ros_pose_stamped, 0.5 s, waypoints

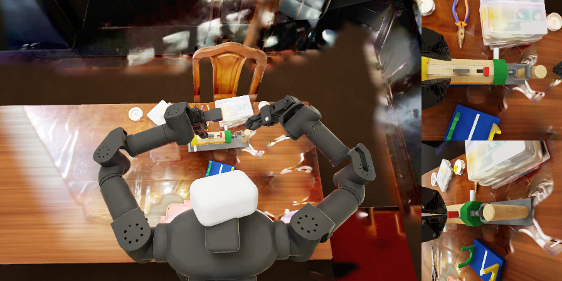R 482 -148 217, -4 63 -78, -100 -6 0, 0. L 468 40 202, 9 -30 -95, -99 -7 -7, 25. Camera 28 25 1325, 33 0 -94, -2 -100 0
right_pose: {position: {x: 0.4824, y: -0.1476, z: 0.2171}, orientation: {x: -0.687, y: 0.645, z: 0.244, w: 0.227}}
right_gripper: {position: 0.0000}
left_pose: {position: {x: 0.4679, y: 0.0404, z: 0.2024}, orientation: {x: 0.718, y: -0.678, z: 0.137, w: 0.078}}
left_gripper: {position: 0.0250}

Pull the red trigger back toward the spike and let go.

right_pose: {position: {x: 0.4824, y: -0.1478, z: 0.2170}, orientation: {x: -0.688, y: 0.645, z: 0.244, w: 0.227}}
left_pose: {position: {x: 0.4656, y: 0.0450, z: 0.2157}, orientation: {x: 0.718, y: -0.678, z: 0.136, w: 0.079}}
left_gripper: {position: 0.0258}
